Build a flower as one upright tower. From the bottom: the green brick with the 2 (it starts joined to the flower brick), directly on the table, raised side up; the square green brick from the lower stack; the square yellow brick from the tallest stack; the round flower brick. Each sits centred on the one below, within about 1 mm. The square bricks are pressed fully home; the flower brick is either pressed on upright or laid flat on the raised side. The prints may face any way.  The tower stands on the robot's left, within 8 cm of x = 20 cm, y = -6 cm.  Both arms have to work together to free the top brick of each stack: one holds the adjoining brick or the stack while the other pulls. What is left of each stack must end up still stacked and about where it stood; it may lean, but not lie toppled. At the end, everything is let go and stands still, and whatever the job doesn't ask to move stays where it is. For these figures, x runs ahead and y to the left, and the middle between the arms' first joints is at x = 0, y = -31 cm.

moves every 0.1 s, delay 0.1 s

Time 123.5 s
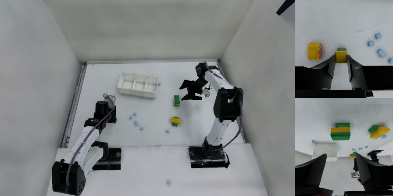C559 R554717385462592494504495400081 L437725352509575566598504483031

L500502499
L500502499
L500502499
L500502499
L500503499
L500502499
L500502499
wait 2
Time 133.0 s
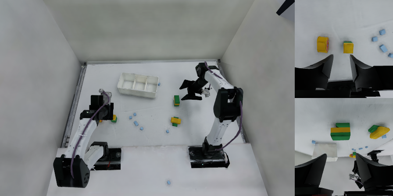C559 R554717385462592494504495400081 L430718351504586551599503486047

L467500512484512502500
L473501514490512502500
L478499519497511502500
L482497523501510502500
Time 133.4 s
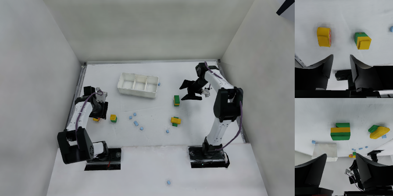C559 R554717385462592494504495400081 L420723348506597523598499481047

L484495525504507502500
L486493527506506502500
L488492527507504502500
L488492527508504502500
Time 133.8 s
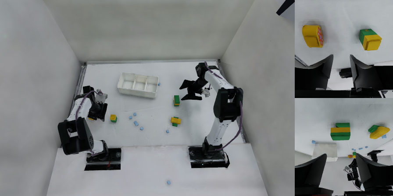C559 R554717385462592494504495400081 L416727348507599513597496475047

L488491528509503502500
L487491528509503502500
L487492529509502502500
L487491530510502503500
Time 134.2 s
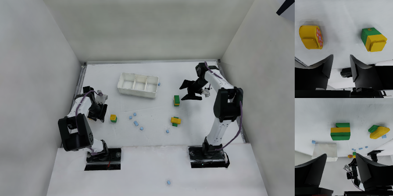C559 R554717385462592494504495400081 L415729347508599510596495474047

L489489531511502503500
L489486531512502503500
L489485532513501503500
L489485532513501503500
